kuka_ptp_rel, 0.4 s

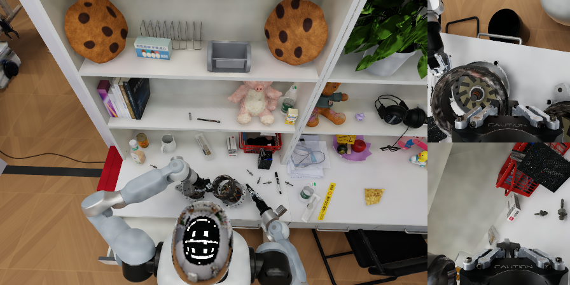R joints -91 59 25 102 82 -11 -13, 468 -192 78, 86 47 -19, 9 -51 -86, 9. L joints 15 -45 35 -111 22 -19 64, 402 -4 133, 8 -53 -85, -20 82 -53, 15. Camera -143 -26 1368, 57 2 -82, 5 -100 1

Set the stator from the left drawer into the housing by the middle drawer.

R: GRIP(0.0)
L: PTP_REL {A1 0.57, A2 -1.03, A3 0.58, A4 0.88, A5 1.39, A6 0.16, A7 -0.72}
L: GRIP(0.0)
